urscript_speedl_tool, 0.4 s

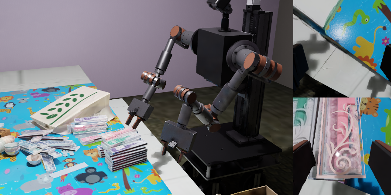R -86 801 1746, -50 77 -40, -63 -1 78, 55. L 113 775 1352, -27 96 -9, -83 -18 53, 72. Camera 946, 0 34 94, 100 0 0

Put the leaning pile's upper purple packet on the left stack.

speedl(in_tool([0.012, 0.009, -0.042, -0.01, 0.00, 0.01]), a=5) # right
rq_move(56) # right
speedl(in_tool([0.000, 0.000, 0.000, 0.00, 0.00, 0.00]), a=5) # left
rq_move(0) # left
